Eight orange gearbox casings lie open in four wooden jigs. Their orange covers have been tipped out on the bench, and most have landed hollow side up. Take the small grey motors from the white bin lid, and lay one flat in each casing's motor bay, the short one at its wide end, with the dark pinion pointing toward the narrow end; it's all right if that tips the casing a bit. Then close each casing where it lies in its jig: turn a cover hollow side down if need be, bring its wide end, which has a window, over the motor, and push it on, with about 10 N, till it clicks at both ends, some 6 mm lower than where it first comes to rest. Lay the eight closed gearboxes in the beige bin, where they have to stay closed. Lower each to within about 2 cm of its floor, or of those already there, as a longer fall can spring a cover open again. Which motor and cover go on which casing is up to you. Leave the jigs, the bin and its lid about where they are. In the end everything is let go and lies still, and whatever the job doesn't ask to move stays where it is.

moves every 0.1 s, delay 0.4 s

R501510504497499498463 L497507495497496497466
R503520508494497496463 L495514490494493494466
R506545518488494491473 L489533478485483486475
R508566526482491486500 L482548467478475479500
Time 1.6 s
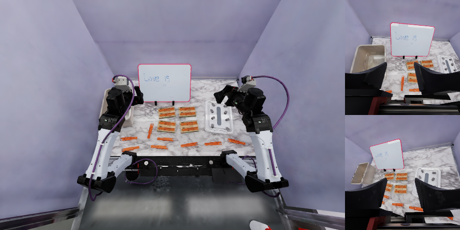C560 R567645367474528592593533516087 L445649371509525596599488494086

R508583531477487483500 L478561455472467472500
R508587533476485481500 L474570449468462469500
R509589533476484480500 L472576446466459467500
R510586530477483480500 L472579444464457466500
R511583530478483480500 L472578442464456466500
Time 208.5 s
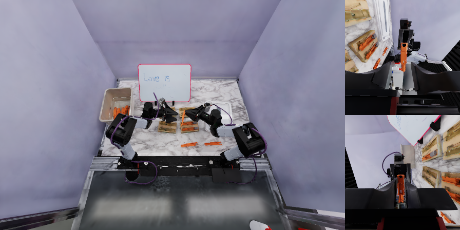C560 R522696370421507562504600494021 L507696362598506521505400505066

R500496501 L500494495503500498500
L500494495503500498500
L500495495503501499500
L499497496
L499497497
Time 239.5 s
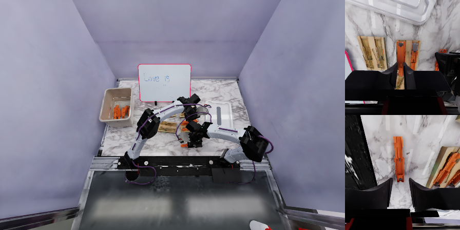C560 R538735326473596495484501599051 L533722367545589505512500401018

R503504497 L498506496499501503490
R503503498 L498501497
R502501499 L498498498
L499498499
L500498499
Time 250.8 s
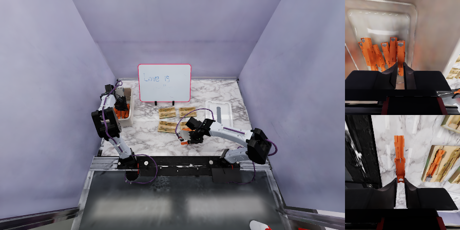C560 R538724326475597495483501599022 L409722390512589544598483508018

L498506500
L499505500
L499505500
L500505500
L500503500
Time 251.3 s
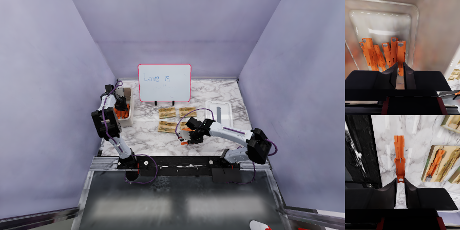C560 R538724326475597495483501599022 L408722390510589544598484509018

hold
hold
hold
hold
hold
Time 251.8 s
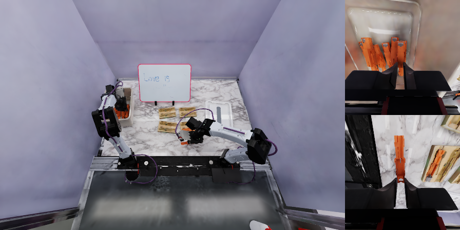C560 R538724326475597495483501599022 L408723390510590542598485509018

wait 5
R498496504504497504490 L500499501500500500514
R495492509508494507490 L500499501500500500513
R489483520518486516490 L500493501500500500512
R484474529527480524490 L499488499
R478466539535473532490 L496471499
R472460545540469536490 L494456497
R466458548543466538490 L490438496
R462455547546464538490 L489429492
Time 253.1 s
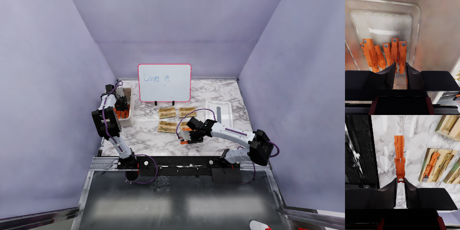C560 R536723328468595500478492597021 L408722390510590543599485509030

R460452545547463539490 L499436483498499493500
R459446543548462540490 L511449476498498488500
R461444537547464538490 L539475466500498477500
R463444531545466535490 L560482464504497471500
R467446523542469532490 L577482464512496466500
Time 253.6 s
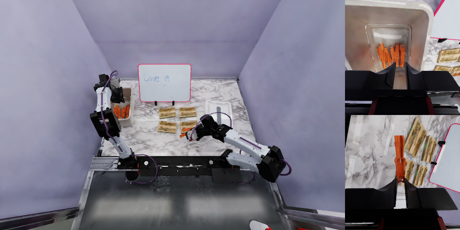C560 R531714343431570520466445576021 L404699395507587549599488507030

R470446520540472531490 L585479471517495463500
R472450517537476528490 L590481479517498460500
R475453516534479526490 L590485485515500458500
R476457511528484520490 L589490487507506455537
R478458510523489516490 L588494484501511454537
